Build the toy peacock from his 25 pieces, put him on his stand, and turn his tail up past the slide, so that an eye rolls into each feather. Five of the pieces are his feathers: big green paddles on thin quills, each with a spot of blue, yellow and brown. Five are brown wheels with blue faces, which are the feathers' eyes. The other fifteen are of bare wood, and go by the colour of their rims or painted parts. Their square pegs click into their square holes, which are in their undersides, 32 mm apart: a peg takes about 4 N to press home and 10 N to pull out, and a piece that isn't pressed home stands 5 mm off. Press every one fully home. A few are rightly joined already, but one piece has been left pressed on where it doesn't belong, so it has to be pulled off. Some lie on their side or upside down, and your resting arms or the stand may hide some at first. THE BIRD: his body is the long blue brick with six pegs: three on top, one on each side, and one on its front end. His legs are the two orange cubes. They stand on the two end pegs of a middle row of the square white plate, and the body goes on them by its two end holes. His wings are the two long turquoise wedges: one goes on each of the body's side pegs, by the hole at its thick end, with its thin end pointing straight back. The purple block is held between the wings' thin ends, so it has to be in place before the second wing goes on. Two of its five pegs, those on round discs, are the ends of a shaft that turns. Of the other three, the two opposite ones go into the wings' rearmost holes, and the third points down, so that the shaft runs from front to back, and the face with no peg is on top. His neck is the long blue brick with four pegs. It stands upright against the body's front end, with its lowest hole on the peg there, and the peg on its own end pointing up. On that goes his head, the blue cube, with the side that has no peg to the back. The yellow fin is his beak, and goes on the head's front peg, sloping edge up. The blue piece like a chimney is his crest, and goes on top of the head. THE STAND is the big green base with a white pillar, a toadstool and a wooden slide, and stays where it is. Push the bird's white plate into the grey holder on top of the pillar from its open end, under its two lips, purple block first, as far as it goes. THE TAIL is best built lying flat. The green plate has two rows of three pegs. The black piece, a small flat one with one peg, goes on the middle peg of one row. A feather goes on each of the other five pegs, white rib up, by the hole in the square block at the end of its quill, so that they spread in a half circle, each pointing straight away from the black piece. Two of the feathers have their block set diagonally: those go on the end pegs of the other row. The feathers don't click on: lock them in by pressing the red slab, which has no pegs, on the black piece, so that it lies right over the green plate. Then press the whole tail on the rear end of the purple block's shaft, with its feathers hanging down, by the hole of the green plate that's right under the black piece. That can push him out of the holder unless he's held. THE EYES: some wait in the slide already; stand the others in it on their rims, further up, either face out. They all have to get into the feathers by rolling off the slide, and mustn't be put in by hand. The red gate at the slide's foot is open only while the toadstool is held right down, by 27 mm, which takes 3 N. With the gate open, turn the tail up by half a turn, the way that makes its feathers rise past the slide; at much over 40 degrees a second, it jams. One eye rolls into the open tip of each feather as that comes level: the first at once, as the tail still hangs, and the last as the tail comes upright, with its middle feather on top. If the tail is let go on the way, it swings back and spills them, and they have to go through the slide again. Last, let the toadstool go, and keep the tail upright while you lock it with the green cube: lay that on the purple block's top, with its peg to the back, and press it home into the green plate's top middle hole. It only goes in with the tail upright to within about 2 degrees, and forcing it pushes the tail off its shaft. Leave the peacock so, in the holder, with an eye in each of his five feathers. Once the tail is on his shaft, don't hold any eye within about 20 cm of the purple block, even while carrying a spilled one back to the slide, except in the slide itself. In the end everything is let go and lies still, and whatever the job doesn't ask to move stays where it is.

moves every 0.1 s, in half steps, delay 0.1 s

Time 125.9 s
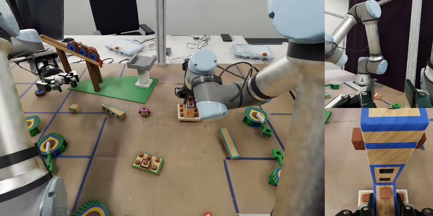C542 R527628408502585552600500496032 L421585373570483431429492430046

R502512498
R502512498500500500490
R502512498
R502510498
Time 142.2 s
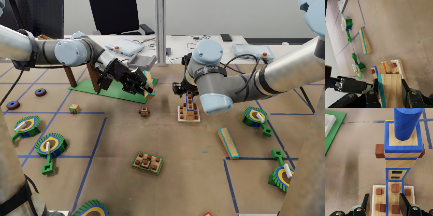C542 R520617404489587548599511504046 L486610395579558479448581529032

R442410485490480524500
R464442488494488516500
R482468494496494508500
R492484498
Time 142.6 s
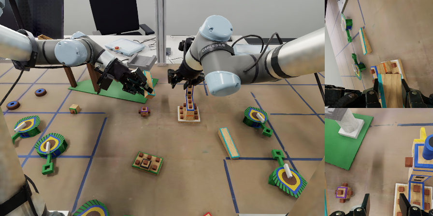C542 R513607403476587543597521511046 L486610395579558479448581529032

R496492500
R498496500
hold
hold
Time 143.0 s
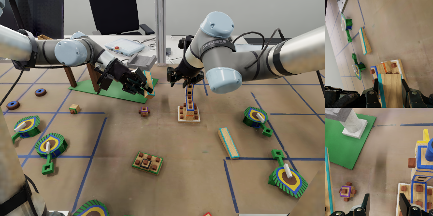C542 R512606403475587543597522511046 L486610395579558479448581529032

hold
R468494512498492508500
R394476535492474526500
R325456552486458544500
R307448552487452548500
